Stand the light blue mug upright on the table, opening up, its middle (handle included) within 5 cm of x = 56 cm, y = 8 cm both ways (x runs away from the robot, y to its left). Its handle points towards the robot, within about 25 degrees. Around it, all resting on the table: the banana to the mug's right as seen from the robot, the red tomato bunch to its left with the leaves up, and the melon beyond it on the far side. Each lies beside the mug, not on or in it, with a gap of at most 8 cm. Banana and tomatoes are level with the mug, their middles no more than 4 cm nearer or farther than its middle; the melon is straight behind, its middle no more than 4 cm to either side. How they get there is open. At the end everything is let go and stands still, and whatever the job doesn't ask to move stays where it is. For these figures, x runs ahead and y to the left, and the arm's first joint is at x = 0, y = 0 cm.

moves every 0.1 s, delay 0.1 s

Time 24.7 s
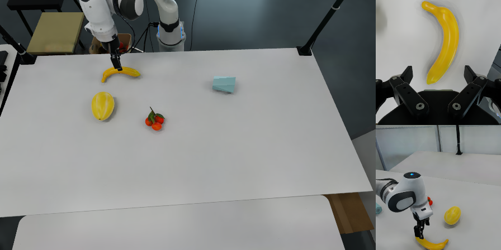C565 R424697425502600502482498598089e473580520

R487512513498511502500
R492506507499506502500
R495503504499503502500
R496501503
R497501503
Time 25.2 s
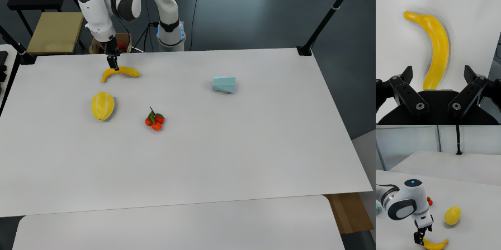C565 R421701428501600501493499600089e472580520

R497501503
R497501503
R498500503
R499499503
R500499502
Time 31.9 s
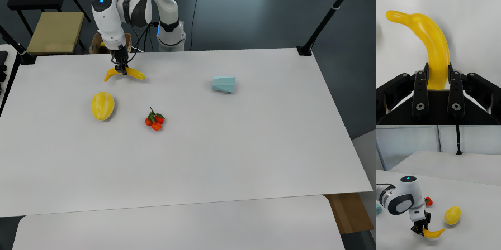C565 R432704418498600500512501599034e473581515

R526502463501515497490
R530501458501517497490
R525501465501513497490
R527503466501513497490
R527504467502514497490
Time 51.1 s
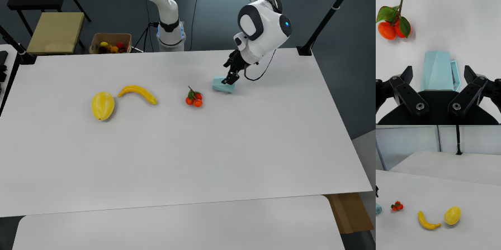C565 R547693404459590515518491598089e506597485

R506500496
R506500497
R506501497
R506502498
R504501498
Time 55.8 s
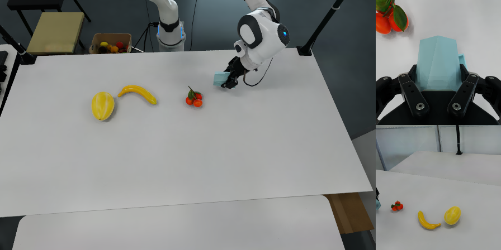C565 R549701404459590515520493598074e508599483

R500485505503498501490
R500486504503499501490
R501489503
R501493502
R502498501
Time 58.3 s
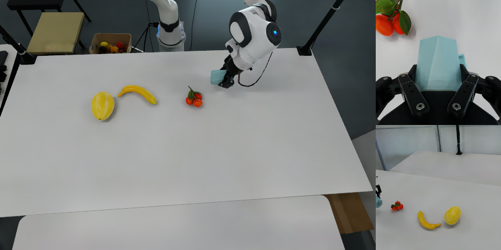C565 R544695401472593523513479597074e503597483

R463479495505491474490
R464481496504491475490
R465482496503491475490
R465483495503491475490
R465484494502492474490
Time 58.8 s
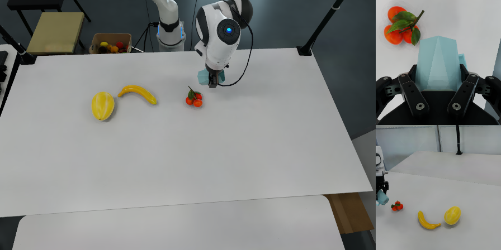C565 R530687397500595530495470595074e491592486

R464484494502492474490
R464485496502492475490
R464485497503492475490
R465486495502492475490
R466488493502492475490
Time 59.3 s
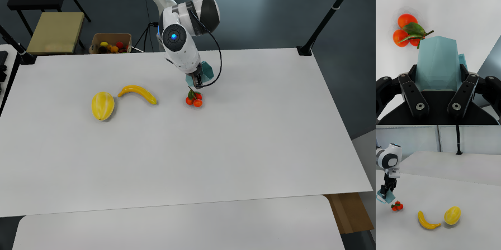C565 R517682394529589534477472593074e483592485

R466493489502493474490
R467498487502493474490
R467507485501493474490
R466514484501493474490
R468524485501494475490
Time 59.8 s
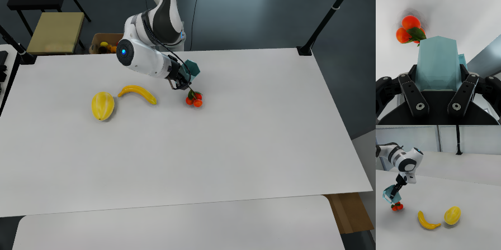C565 R505680391554575538462482591074e475596479

R469532485501495477490
R476530487501496481490
R479534488500496483490
R482533490500496485490
R484530491500497487490
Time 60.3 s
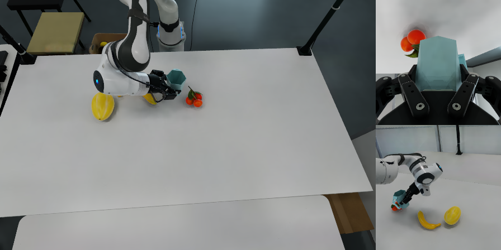C565 R495691388570559540454494589074e466607468

R488528493500497491490
R491524494501498494490
R495520496501498496490
R497516497501499497490
R497512498
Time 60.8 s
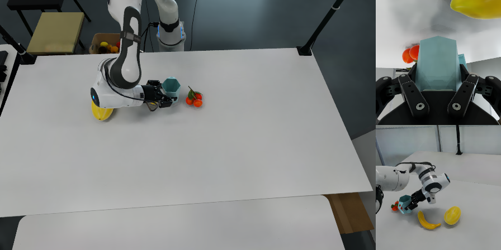C565 R491701386575551541452499588074e462615462

R497510499
R497510499
R497510499
R498511499
R498511499
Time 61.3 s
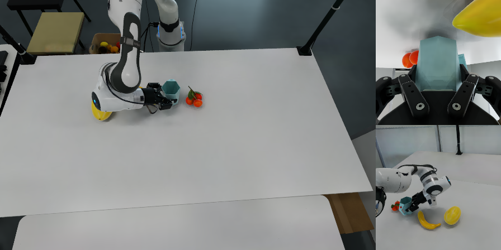C565 R491704386576550542452500588074e461618461

R498509499
R497507498
R497505498500500501516
R497504498500500501516
R497504498500500501516
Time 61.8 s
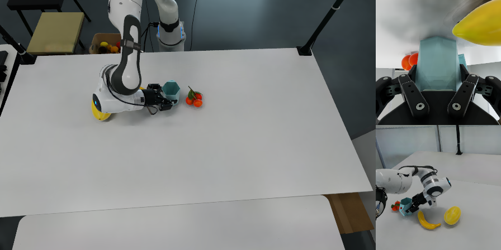C565 R491706386576549542451500587075e461619460

R497504498500500501514
R498504499
R498504500
R499503500
R499502500
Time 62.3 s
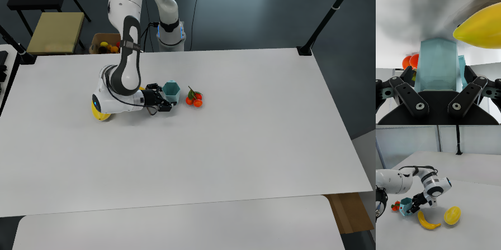C565 R490706385576549542452500588090e461620460

hold
hold
hold
hold
hold
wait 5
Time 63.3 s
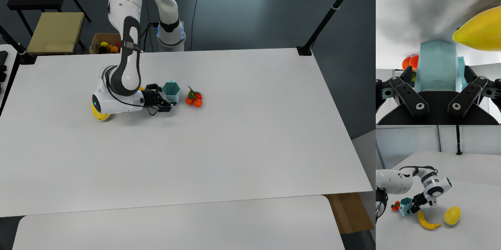C565 R490707385576550542451500587090e460620460

hold
R488486493
R475473486
R455464479493497502500
R439461475487494504500
R432471477480488507500
R433482480475484509500
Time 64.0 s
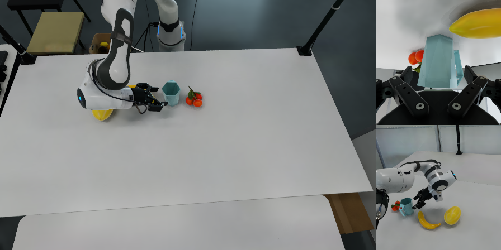C565 R478698379572558538450506586090e458621460

R437492483473480510500
R440497484472477511500
R441498483471476513500
R441496484472475514500
R440493485473474515500
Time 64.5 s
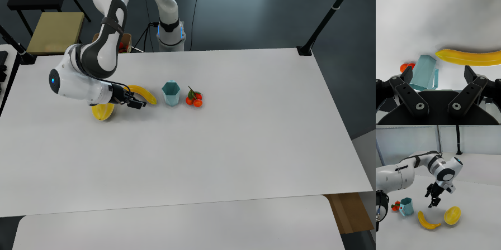C565 R453695371553579529429523567090e455620461

R440492487475473515500
R441492489477471516500
R442494491479471517500
R444496493481471518500
R446496495483471518500
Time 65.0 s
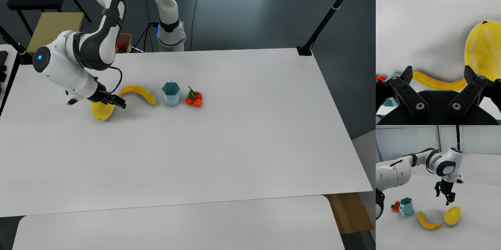C565 R429692363526596514408520533090e456616464

R454496499487474517500
R460497502490477515500
R471498505493481512500
R478499506495485509500
R488500509498490506500
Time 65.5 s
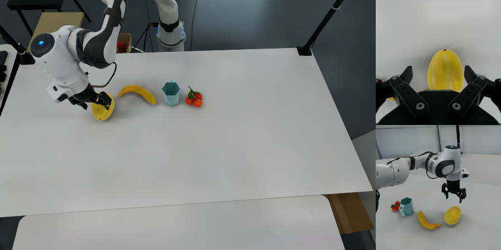C565 R412691358504600501400504504090e456611467

R495500510500493503500
R500500511501496501500
R501500511501497501500
R501500511
R501500510
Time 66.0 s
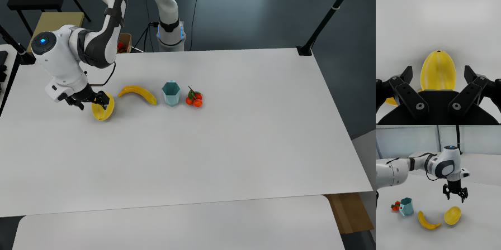C565 R410691358500600500400500499090e457610468

R502500510
R502501507
R502502505
R501502502
hold
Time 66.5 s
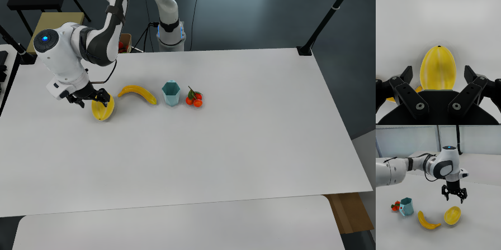C565 R410691360499600501400499497090e458608469

hold
R500500498
R500500497
R500500497
R500500497
R500500497
R500500497
R500500498
R500513497
R500526498
R500539498
R500549499
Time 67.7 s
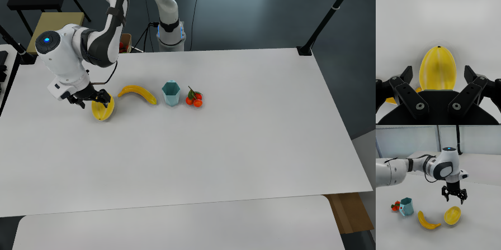C565 R410693360499600500400499497090e458608469

R501549500
R501546500
R502537501
R502528501
R503517501
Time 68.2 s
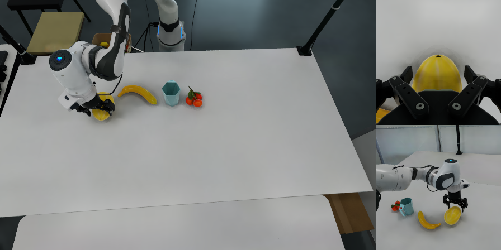C565 R409709360499600501400499497090e457612466

R503509500
R503504500
R503503500
R502503501
R502503501
R502503501499500499460
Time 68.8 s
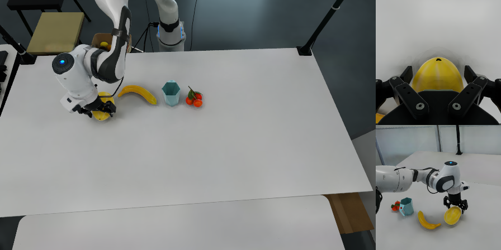C565 R409712360499600501400499497090e457613466

R502503501499500499460
R502502501500500499460
R502501501500500499460
R502501502500500499460
R502501502500500499460
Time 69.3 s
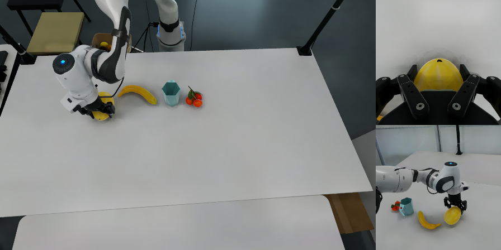C565 R410712360499600500400499497076e457613466

R502501502
R501501502
R501501502
hold
R500488502
R500475501
R500468501
R500463501
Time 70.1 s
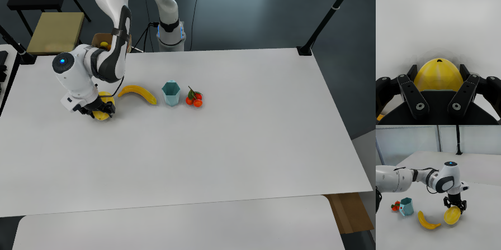C565 R410711360500600499400500497076e457612466

R499469502
R499477501
R498486500
R498490500
R498492500
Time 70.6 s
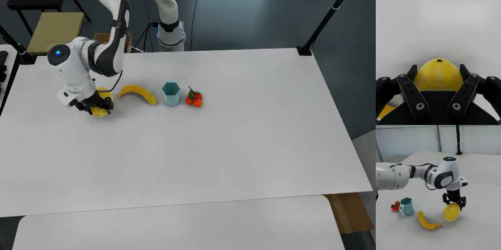C565 R411705360500600499400500497076e457610468

R498492500
R497491499
R497492498
R497494498
R498498498
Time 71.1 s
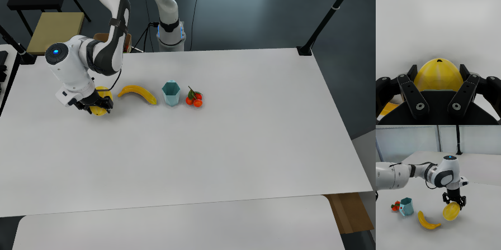C565 R410703360500600500400500497076e457610468

R499501499
R499502499
R499503499
R498503499
R498503499
R498503499
R498502499
R498501499
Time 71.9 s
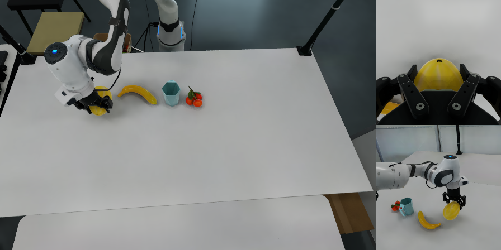C565 R410702360501600500400501497076e457610468

R498500499
hold
hold
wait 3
R515500495
R529500491
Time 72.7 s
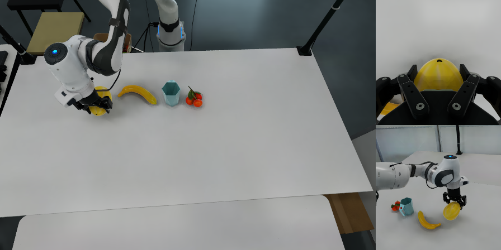C565 R410703360500600500400500497076e457610468

R531500491
R538500489
R542500489
R546499488
R535499492
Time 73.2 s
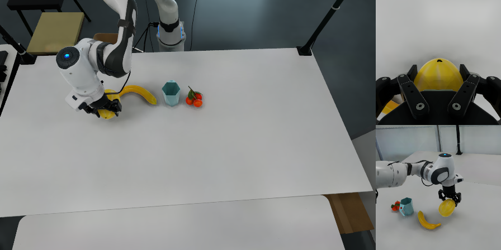C565 R422703356501600500400501494076e460610467

R536499493
R537499492500503501490
R542499491500503501490
R534499493
R536499492
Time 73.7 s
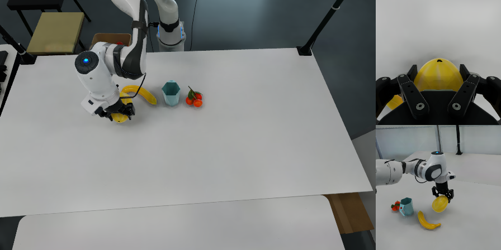C565 R436703351501600500400501494076e465610465

R537499491500503501490
R542499489500503501490
R533500491500503501490
R535500490501503502490
R537501489501503502490
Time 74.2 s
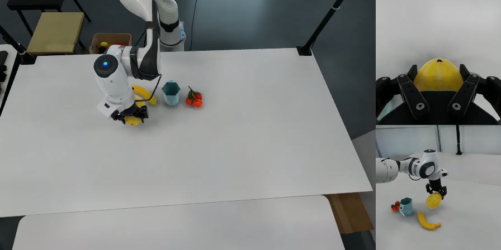C565 R450702348501600499400501494076e469610464

R543500488501503501490
R534500491
R536500491
R537500490501503501490
R543500488501503501490
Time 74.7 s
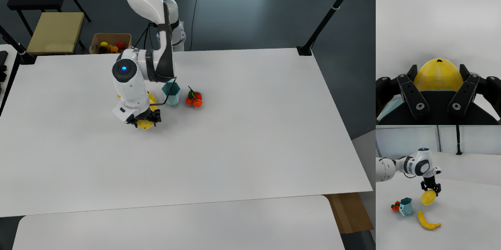C565 R463702343501600499400501495076e474613462

R534500491501502502490
R536502490501502502490
R535503490501502502490
R536504490501503501490
R528503493501503501490
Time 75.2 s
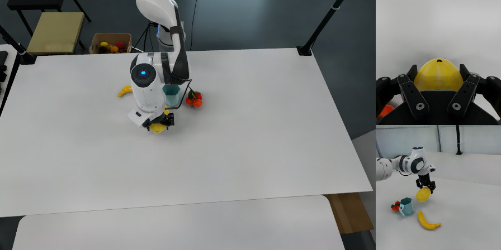C565 R476703339501600499400501494076e478616459

R521509495501503501490
R514513497501503501490
R511516498502503501490
R510515498501502501490
R509512498
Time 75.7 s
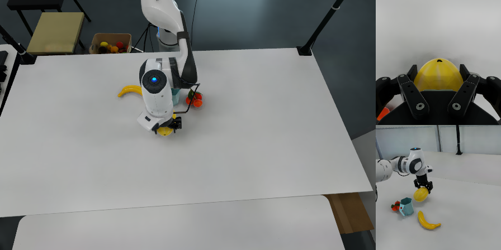C565 R483706338501600500400501495076e480620457

R508510498
R506509498
R506509498499503502490
R505510497499503502490
R505509497499503501490
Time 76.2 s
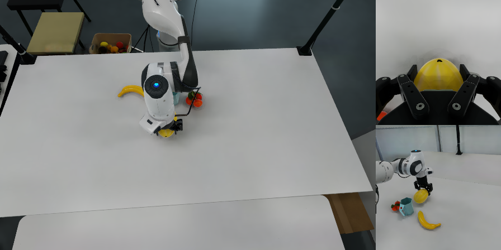C565 R484710338501600501400501495076e480622456

R505506497
R505504497
R505501496498502501514
R505500496498502501514
R505500497498502501514
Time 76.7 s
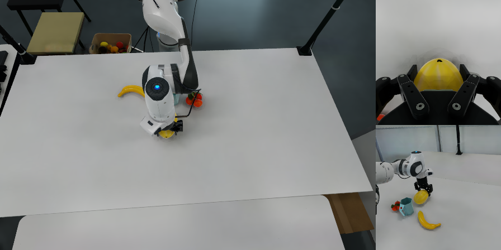C565 R484712338501600502400501495077e481623455

R505501497498502501512
R504501498
R502502500
R499502501
R498502502
